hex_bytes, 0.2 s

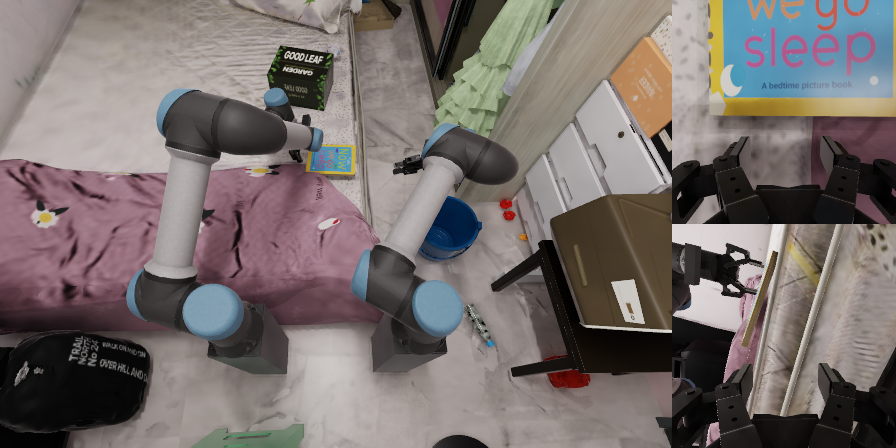R 254 1134 856, -98 16 -14, 12 96 24, 55. L -140 1091 899, 21 98 -1, -4 0 -100, 60. Camera 1557, 0 88 47, 100 0 0

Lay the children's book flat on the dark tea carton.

8277BC88C8A28719025A68008008008008008004B4
